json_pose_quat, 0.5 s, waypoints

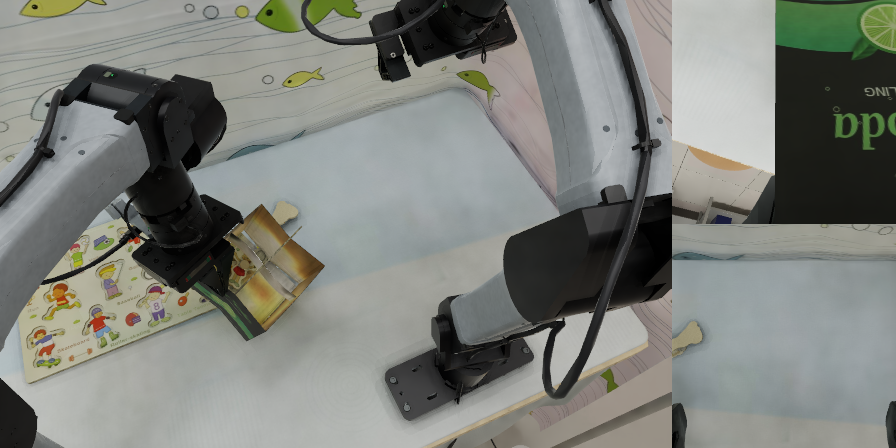R 273 -278 312, 47 -1 -88, -1 -100 1, 98. L 166 29 176, -25 -9 -96, 47 -88 -4, 2. Camera -120 11 709, 48 -22 -85, -41 -91 0
{"right": {"position": [0.273, -0.278, 0.312], "rotation": [0.005, 0.971, -0.004, 0.240], "gripper": 0.098}, "left": {"position": [0.166, 0.029, 0.176], "rotation": [0.011, 0.960, 0.245, -0.135], "gripper": 0.002}}

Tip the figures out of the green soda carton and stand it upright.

{"right": {"position": [0.273, -0.278, 0.313]}, "left": {"position": [0.157, 0.026, 0.181], "rotation": [0.028, 0.957, 0.242, -0.157], "gripper": 0.000}}
